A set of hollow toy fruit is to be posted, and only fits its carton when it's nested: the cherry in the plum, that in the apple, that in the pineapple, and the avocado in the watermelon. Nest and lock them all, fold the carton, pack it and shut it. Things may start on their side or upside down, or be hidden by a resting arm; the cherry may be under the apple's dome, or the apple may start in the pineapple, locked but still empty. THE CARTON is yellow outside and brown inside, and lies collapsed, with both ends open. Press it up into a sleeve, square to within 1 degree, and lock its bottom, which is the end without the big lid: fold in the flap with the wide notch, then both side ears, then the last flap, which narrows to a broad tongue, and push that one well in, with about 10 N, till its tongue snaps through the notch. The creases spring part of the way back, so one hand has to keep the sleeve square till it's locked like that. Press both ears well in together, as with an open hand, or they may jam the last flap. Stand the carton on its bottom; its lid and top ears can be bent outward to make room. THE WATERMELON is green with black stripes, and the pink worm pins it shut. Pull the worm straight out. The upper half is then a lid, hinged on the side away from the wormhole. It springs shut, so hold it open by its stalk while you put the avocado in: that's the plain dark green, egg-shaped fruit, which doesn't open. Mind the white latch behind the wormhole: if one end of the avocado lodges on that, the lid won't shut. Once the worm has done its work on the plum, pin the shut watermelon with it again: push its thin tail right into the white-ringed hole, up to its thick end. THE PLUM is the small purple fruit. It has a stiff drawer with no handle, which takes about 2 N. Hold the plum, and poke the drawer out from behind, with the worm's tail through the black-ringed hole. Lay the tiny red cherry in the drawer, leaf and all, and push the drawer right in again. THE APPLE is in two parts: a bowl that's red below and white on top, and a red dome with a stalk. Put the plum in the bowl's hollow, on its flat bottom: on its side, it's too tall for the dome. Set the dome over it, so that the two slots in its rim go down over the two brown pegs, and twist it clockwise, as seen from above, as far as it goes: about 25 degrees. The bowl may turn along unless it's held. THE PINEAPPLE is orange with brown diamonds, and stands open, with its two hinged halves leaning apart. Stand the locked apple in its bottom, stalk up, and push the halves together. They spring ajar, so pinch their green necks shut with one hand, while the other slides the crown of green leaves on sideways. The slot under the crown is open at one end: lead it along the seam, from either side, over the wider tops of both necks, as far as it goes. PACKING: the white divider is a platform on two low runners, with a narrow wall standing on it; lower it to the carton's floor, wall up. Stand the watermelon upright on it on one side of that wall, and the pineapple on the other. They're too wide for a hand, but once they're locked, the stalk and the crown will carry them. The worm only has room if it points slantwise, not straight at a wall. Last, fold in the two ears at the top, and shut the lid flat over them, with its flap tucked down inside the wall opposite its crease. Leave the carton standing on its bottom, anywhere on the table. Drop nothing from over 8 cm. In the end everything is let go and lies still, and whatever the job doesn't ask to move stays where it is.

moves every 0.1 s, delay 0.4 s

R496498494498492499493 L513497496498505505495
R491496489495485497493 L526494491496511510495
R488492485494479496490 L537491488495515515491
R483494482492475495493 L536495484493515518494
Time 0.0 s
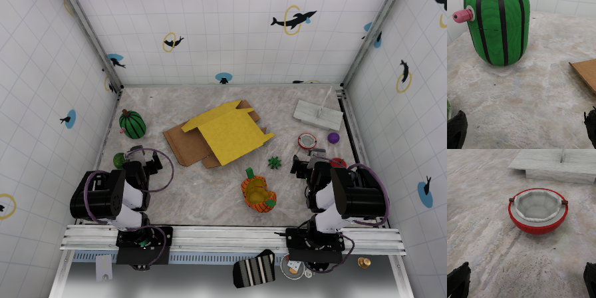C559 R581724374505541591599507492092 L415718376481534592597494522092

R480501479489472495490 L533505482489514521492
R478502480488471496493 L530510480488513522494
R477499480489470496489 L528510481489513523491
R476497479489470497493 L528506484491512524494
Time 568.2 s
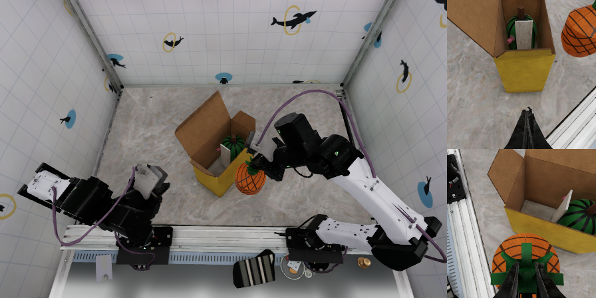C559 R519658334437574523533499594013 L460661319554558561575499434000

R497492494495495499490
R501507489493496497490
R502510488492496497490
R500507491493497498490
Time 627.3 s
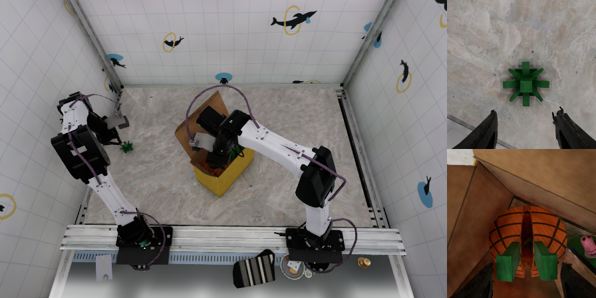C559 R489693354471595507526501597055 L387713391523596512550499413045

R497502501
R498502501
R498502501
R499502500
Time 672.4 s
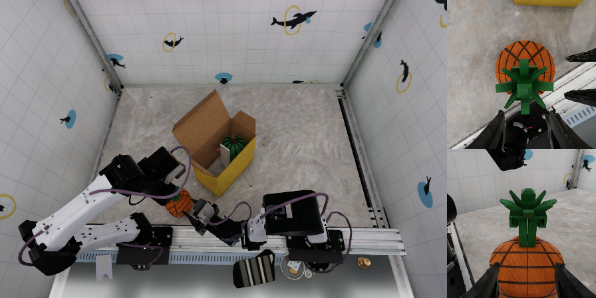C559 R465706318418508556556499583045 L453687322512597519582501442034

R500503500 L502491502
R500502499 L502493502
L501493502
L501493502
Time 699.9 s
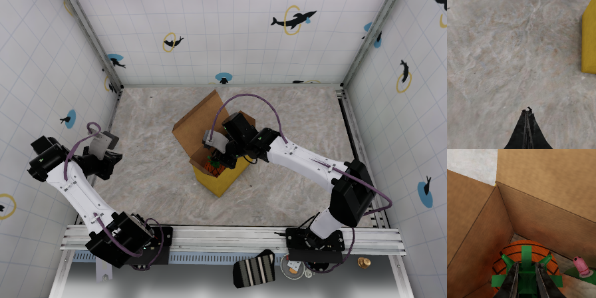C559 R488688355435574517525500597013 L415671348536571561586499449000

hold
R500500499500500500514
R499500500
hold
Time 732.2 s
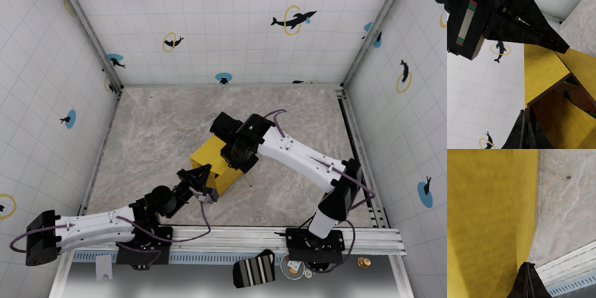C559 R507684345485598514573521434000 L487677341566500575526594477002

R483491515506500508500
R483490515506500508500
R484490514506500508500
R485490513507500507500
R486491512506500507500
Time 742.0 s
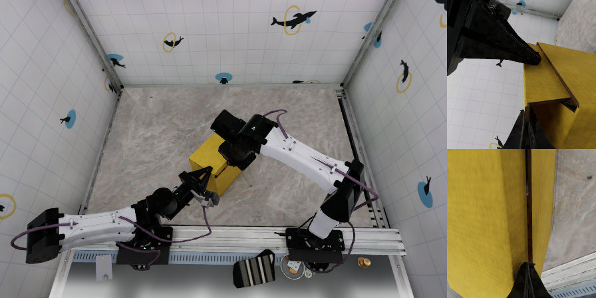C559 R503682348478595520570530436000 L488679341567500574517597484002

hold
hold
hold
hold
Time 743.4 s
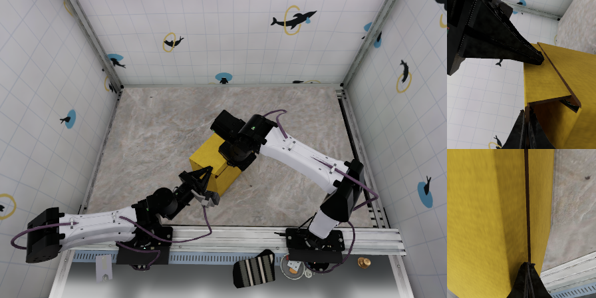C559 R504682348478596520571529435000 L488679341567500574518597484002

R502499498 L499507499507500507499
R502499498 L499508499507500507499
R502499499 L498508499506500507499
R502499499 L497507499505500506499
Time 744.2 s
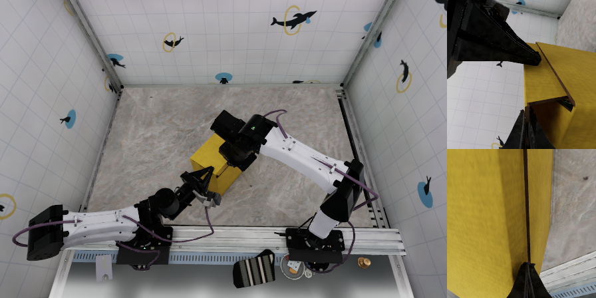C559 R504682348479596519571529435000 L489680341567500575515598486002

R501496499 L497506499504500505499
R501496499 L497504499503500504499
R501496499 L497503499
R501497499 L498502500
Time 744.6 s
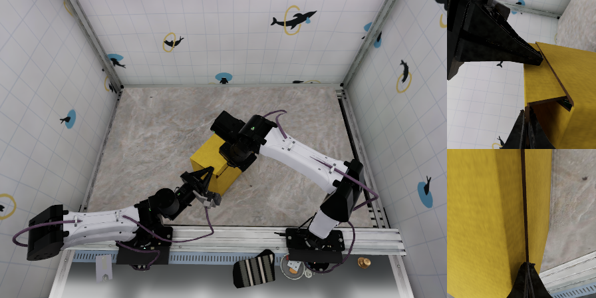C559 R504683348479596519571528435000 L489680341567500574514598487002

R500498500 L499503500
L499503500
L499503500
L499502501
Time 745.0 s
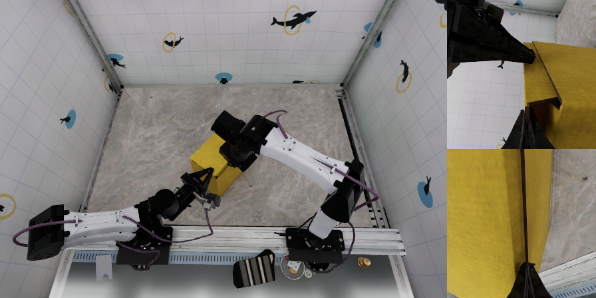C559 R504683348479596520571529435000 L489681340567500574510599490002

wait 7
R501494499500499501500
R503488499501498501500
R504482504502499503500
R505476508504499505500
R499477515504500506500
R493481519504500505500
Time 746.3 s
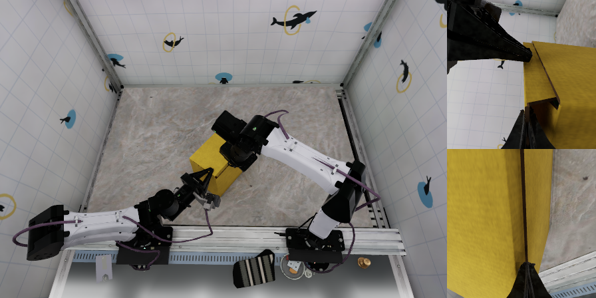C559 R504682348478596520571529435000 L489681340567501574510599490002

R489490516502499504500
R488502512
R493515506498498499500
R495517503498498498500
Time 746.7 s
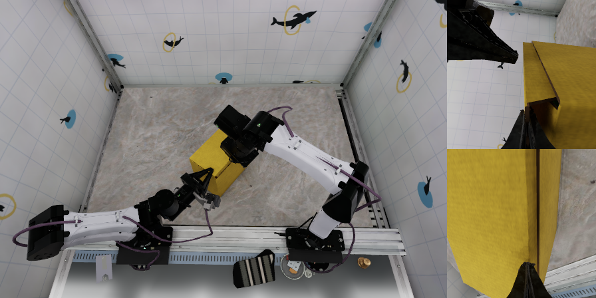C559 R504677351474594524568535436000 L489681340567501574510599490002

R497514501498498499500 L498507501499498503514
R498511501498498499500 L496514503498496506508
R498508501 L490511499498496505505
R498506501 L484511494498496505500
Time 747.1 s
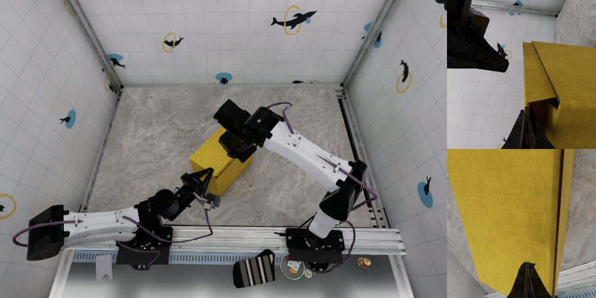C559 R503676354473593526567538436000 L489682340567501574510599490002

R498507501 L484503487499498501500
R498507500 L485497483500500497500
R498506500 L488494489494495492500
R498505500 L489481497489489485500
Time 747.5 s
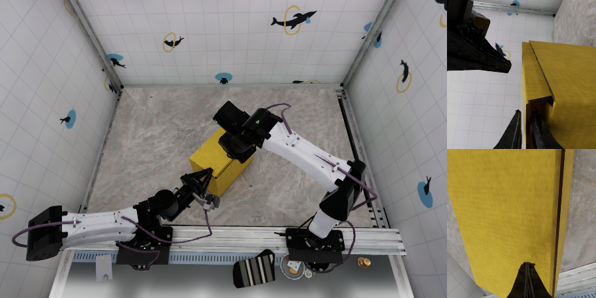C559 R502677354473593526568537437000 L488682339567503574507599490009

R498503502 L490469504485483478500
R497502503500500500500 L490457507482480472500
R497503502 L491451507481478469505
R498504501 L491453507480478469505
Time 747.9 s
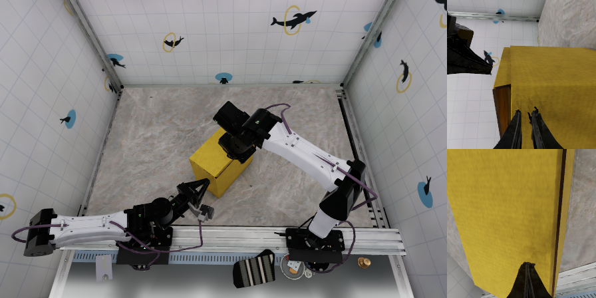C559 R502678354473593525568537437000 L485689332570512570497599485009

R499507500 L491458506480478469505
R500508499 L491461506480478470500
R499505500 L493463505479479470500
R499504500 L494463504479479470500
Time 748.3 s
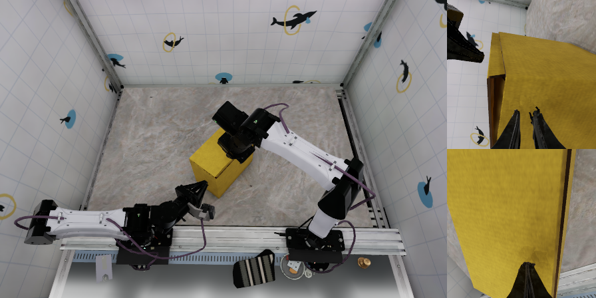C559 R502679355473593524569536437000 L483689331562522576505595468012

R500505499 L495464503480479470500
R501505498 L497466502480479470500
R503505497 L498467502480479471506
R504509496500500499500 L499467502481480471506
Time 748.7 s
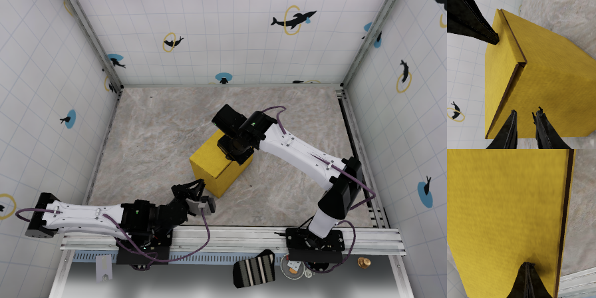C559 R501683355473593524569536437000 L480686331552532579521585452015

R504509496 L501468501481480470505
R504508496 L503471499480482470500
R507510494497500496500 L505472498479482471500
R510511491496500494500 L507473499479482471500
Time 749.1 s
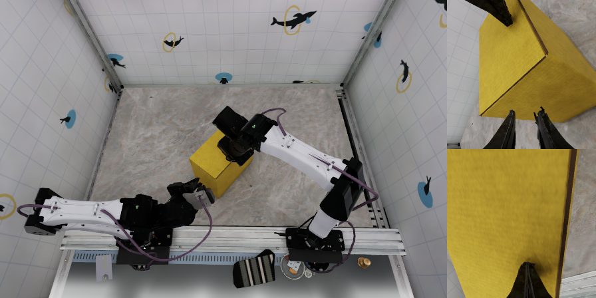C559 R501684355472593525568537437000 L478683331543543579536572441018

R512504490496500494500 L508473499479482472500
R513497488496500494500 L509474499479483472500
R514490488496500495500 L510474498480484472506
R515483486496500495500 L511474498480484472506
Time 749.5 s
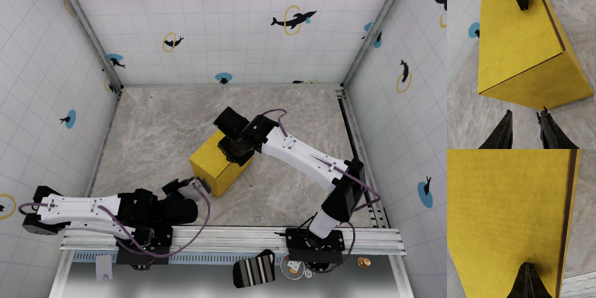C559 R501684355471592526568539438000 L475680329535555576556552436022

R511475491500498498500 L513473498481484472505
R505469497504496500500 L514473499481484473500
R508472493506494500514 L516475500487488476500
R511474489507493500507 L518476501493492480500
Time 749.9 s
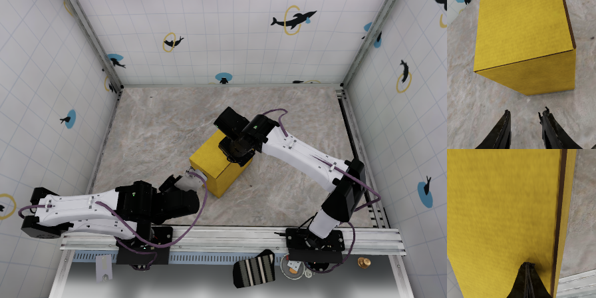C559 R503684354473593524569536437000 L473679328530568567571532437026

R516478485511489499506 L520477503499496483500
R520478484515486499500 L521475506502497483500
R521480483517483499506 L521474507503497483500
R516479488520482500500 L521473508504497483500
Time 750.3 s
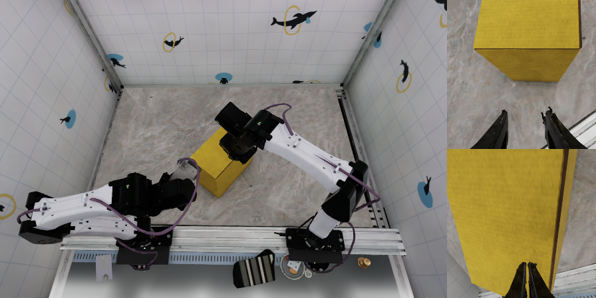C559 R503678354471592525571538441006 L471678327528577558582513444029

R512479492521481500507 L521475508504497484500
R511479493522481500505 L519480507504498486500
R510478493523481501507 L517485506504499489500
R510477493523481501505 L514488505503499491500
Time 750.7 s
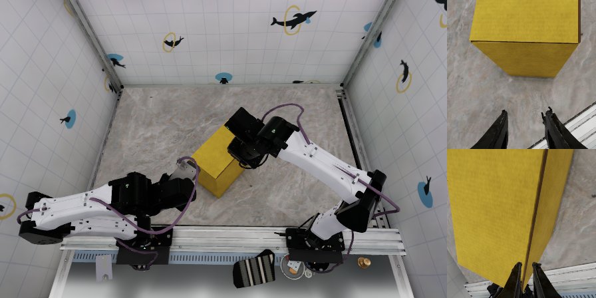C559 R509675348469590529578542454010 L471678326528578556583510445029

R506479497518486502500 L510490504503499493500
R505480499517487502505 L507492504503499495500
R505483499516488501505 L504495503502499497500
R506484497515489501500 L502497502
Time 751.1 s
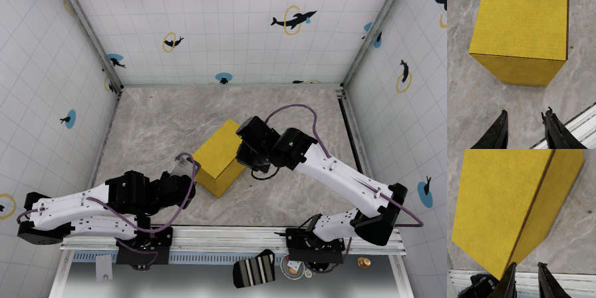C559 R513672344462585536585547478019 L474674327534575557584504446029

R504483498513492502500
R503482499512493503500
R504484498512493503500
R505484497513492503500
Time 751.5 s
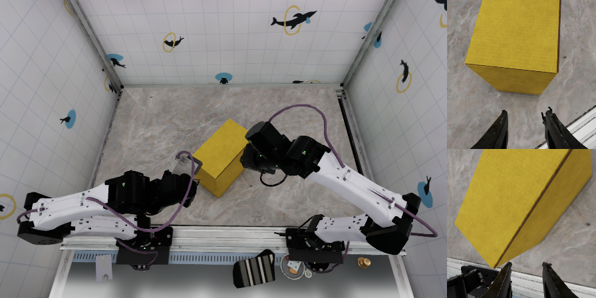C559 R515670342457581540587548496025 L476672327537572558584500446029

R506483496513491503500
R503483498511494503500
R500485500508496503500
R498488501506498503500
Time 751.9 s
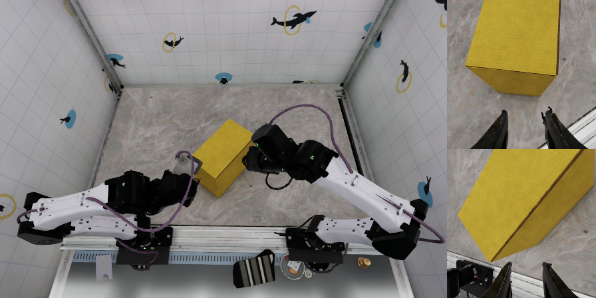C559 R516669341454578542587548507025 L476672328537572559585500447029

R499489501505499504500
R499489501504500504500
R499489501504500504500
R499489500504500504500
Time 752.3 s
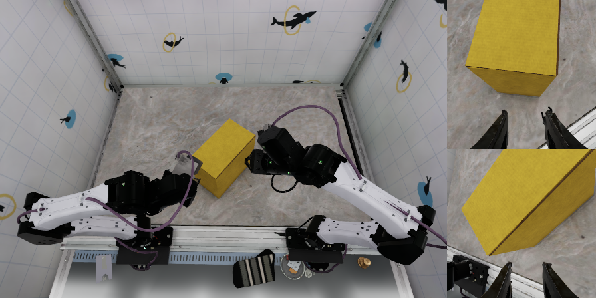C559 R518667340451576544587547515025 L476672328537572559585500447029

R499491501503500503500
R499495501
hold
hold
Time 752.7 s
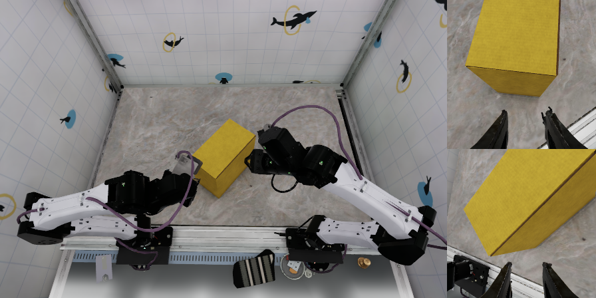C559 R518666340450574545586548517025 L476672328537572559585500447029

hold
hold
hold
R504502507504493499500 L496502504501506500500
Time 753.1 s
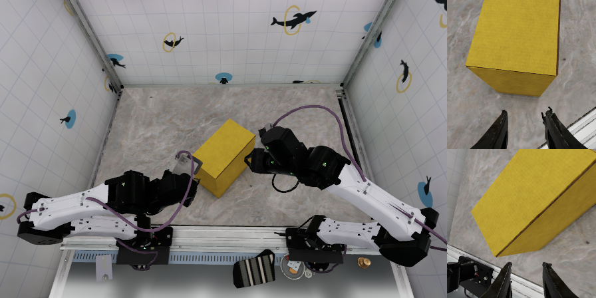C559 R517665340448572546585550518025 L476672328537572559585500447029

R507504513507486499500 L492503507501512499500
R509506517509480499500 L491504509501518498500
R507505515510475500500 L496508505501524498500
R502502512512470501500 L504510502501528498500
R500502510512468502500 L509510500502531498500
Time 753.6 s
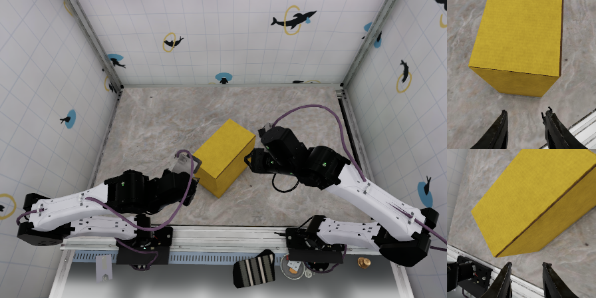C559 R518665342448571547585548521025 L475671329537571560585500447029

R499501509513467503500 L511508500502533496500
R498502509512466503500 L512506499503535495500
R497505510512466502500 L513504499503536494496
R498507510511466502500 L514503497504537493500
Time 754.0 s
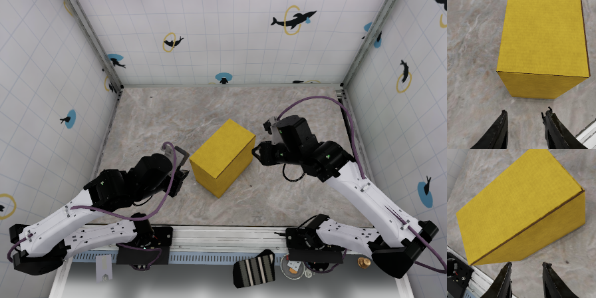C559 R524668350443569545582543538025 L467672335543570557581499441029

R499504509512466503500 L514502497505537492500
R500500509512466504500 L513504497504537492500
R500497508513467504500 L512506497503537492500
R501495507512467504500 L510505495503536492500
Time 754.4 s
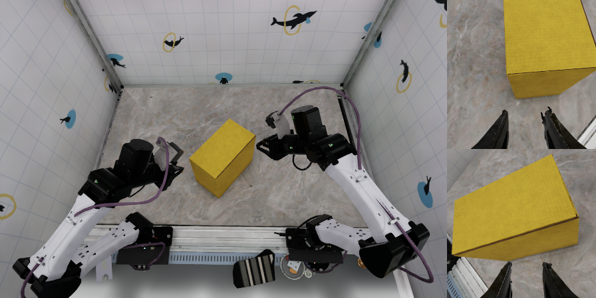C559 R527669356434565538570536561025 L463673339553569550570498428027

R503497504511468504500 L509500493504535491500
R504498504509468504500 L509494493506534489500
R505499502508469505500 L509493493508534488495
R505500501507469505500 L510494491509534488495
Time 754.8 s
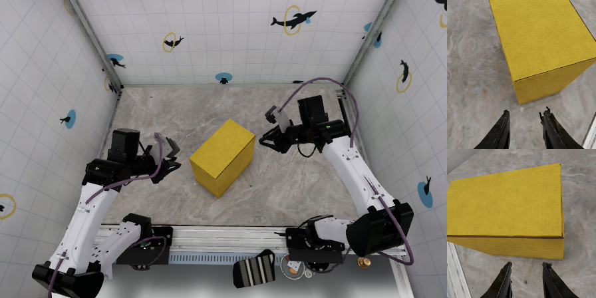C559 R530673364427563527552525582025 L461676344564568537552498415026

R505501499506470506495 L510497497508527488500
R504502498506471506495 L509500502505520489500
R502505499505475506500 L509503505503513490500
R500506503505479506500 L510504505502508490500
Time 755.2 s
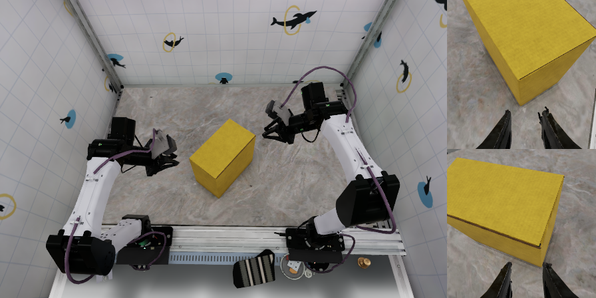C559 R533674371423562515527511596025 L459679347572566521529498404023

R496511502501486507500 L513506504502505490500
R493514501497493508500 L514509505502504490500
R494509496494497508500 L514509501500504491500
R491511495493499508500 L514511500498504491500
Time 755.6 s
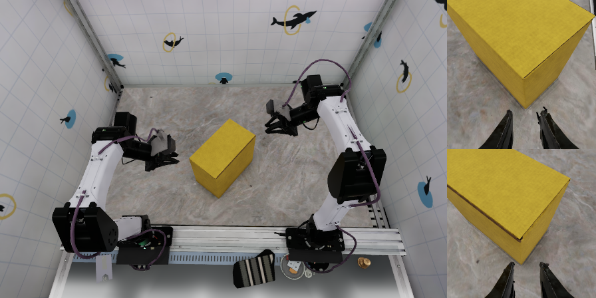C559 R535678377422563502501497600021 L459682350576564511513501401022

R490514496492500508500 L515510499497503491500
R489517496491500508500 L515512498496503491500
R490511495491500507500 L514509496495503491500
R490509493489500507500 L513507494495503491500
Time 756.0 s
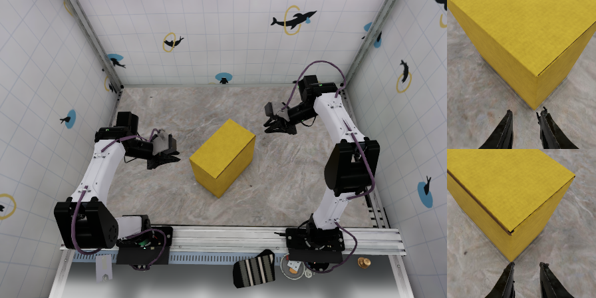C559 R535681379423563499492491599021 L459684353576563513512505401022

R491509491488500507500 L513507492494503491500
R491511489486501507500 L514508490494503491500
R491511488486501507500 L514508489493503491500
R491511487486501507500 L514508489493504491500
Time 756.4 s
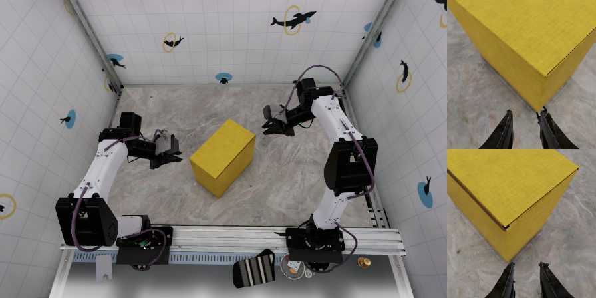C559 R534686381422563500491488599021 L460687355577563513512506401022

R491510488486501507500 L513508489493504491500
R491507488486501507500 L513507489493503491500
R492504489487501507500 L512504489494503491500
R493503489487501507500 L512502489495503491500
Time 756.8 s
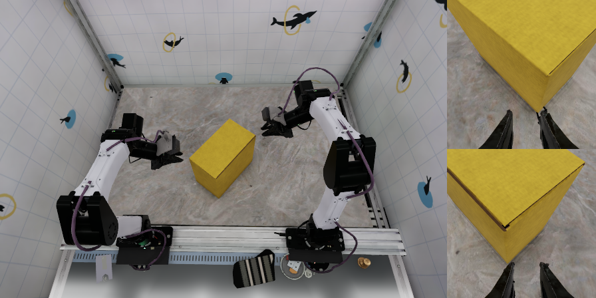C559 R533688380422563499490489599021 L461689355577563512512505401022

R494502489487501507500 L512501489495503491500
R494502489487501507500 L512501489495503491500
R494502489487501507500 L512501489494503492500
R495501489488501506500 L510499491495503492500
